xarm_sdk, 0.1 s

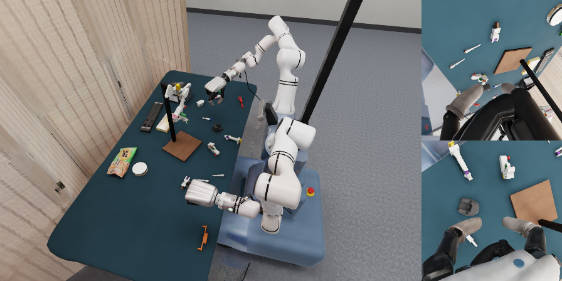R 339 -167 210, -5 41 -91, 63 72 29, 29, tips 14 94 120, 4 122 150, -8 77 94, -25 82 78, -43 76 77. L 297 374 228, 30 -62 -72, 91 -4 41, 23, tips 18 95 115, 44 116 141, 34 76 79, 51 74 70, 61 81 51. Camera 133 785 1053, 15 -63 -76, -97 -24 0
right.set_servo_cartesian([339.3, -166.9, 210.4, 162.5, -17.2, 144.3])
right.set_gripper_position(237)
right.move_thumb(13.7, 94.1, 120.2)
right.move_index(4.5, 122.0, 150.4)
right.move_middle(-8.0, 77.4, 93.8)
right.move_ring(-24.7, 81.6, 77.5)
right.move_little(-43.2, 75.6, 77.1)
left.set_servo_cartesian([296.7, 374.4, 228.1, 150.1, 33.5, 70.0])
left.set_gripper_position(195)
left.move_thumb(18.2, 95.5, 115.4)
left.move_index(44.2, 116.3, 140.9)
left.move_middle(34.2, 75.6, 78.7)
left.move_ring(50.9, 74.4, 69.8)
left.move_little(60.8, 80.5, 51.3)

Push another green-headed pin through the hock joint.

right.set_servo_cartesian([342.6, -210.4, 224.9, 157.9, -18.8, 136.7])
right.set_gripper_position(307)
right.move_thumb(13.8, 94.4, 119.6)
right.move_index(4.5, 121.4, 150.3)
right.move_little(-43.2, 75.6, 77.0)
left.set_servo_cartesian([296.7, 374.4, 228.2, 150.1, 33.5, 69.9])
left.set_gripper_position(243)
left.move_thumb(18.0, 95.6, 115.0)
left.move_index(44.2, 115.6, 140.7)
left.move_middle(34.2, 75.6, 78.6)
